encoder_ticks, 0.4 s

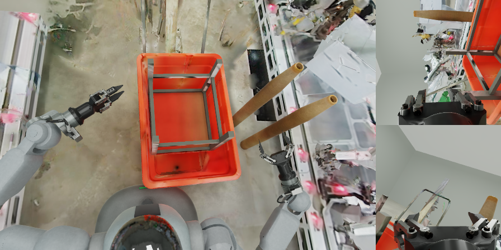R joints -98 54 94 105 50 15 -56, 359 -495 700, 87 41 27, 26 -85 46, 96. L joints 13 -16 10 -115 2 -15 16, 535 102 731, 60 -80 -4, -6 0 -100, 43. Camera 153 1 1533, 29 -17 -94, -5 -98 17
929,2665,3121,3248,2619,2224,1414,96,2201,1866,2157,735,2073,1875,2227,43

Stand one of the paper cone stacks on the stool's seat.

972,2675,3082,3176,2650,2242,1437,97,2288,1967,2091,773,2052,1738,2153,43
